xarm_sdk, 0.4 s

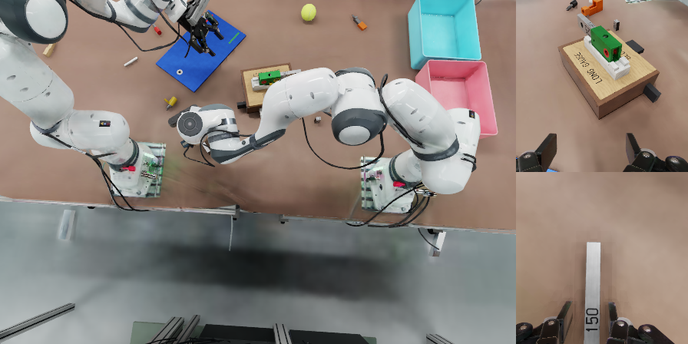R 106 268 23, 21 16 -96, 61 -79 0, 39. L 439 204 161, -21 -65 -73, -95 31 0, 73. Camera -246 9 1035, 22 1 -98, 6 -100 0
right.set_servo_cartesian([106.0, 268.3, 22.9, -179.8, -15.4, 37.4])
right.set_gripper_position(387)
left.set_servo_cartesian([439.5, 204.0, 161.3, -179.9, -43.3, -108.3])
left.set_gripper_position(733)

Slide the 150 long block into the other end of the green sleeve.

right.set_servo_cartesian([105.7, 265.8, 25.3, -180.0, -15.2, 37.7])
right.set_gripper_position(383)
left.set_servo_cartesian([439.3, 204.1, 161.2, -179.8, -43.3, -108.3])
left.set_gripper_position(739)
